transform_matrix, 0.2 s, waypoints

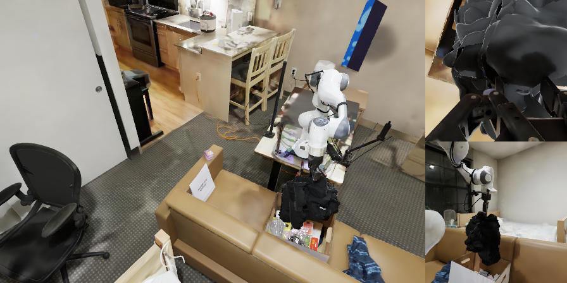R 568 100 655, 13 18 -98, 88 43 19, 48. Camera 1578 46 1680, -65 -36 -66, -48 87 0
matrix: -0.450 0.884 0.126 0.568 0.887 0.426 0.177 0.100 0.102 0.191 -0.976 0.655; gripper: 0.048

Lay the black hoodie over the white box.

matrix: -0.457 0.880 0.133 0.574 0.881 0.427 0.203 0.101 0.121 0.210 -0.970 0.618; gripper: 0.010
